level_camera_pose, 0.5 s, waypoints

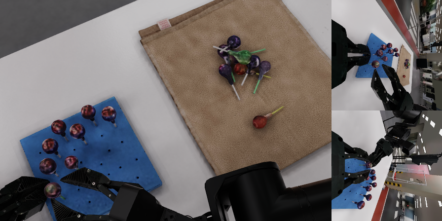R -168 662 153, -87 35 35, 36 -4 93, 31. L -215 718 176, 52 62 59, 74 3 -68, 0. Camera 745, 0 91 41, 100 0 0
R458666288413535535536496593031 L446680294552562559574503432000

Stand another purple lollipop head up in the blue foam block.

R483661304447561560571493570031 L446684292551564557574501433000
